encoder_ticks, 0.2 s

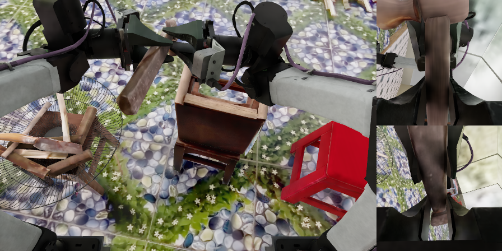R joints 27 108 70 47 -60 -62, 402 44 639, 4 100 8, 34 -9 94, 23. L joints -15 99 69 21 69 -98, 350 43 655, 12 -99 -6, 29 -2 96, 27. Camera 12 2 975, 48 0 -88, 0 -100 0
2354,3277,2850,2583,1363,1348,23,1881,3171,2831,2285,2828,931,27

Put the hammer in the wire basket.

2356,3273,2847,2594,1370,1350,0,1882,3174,2834,2297,2806,931,0
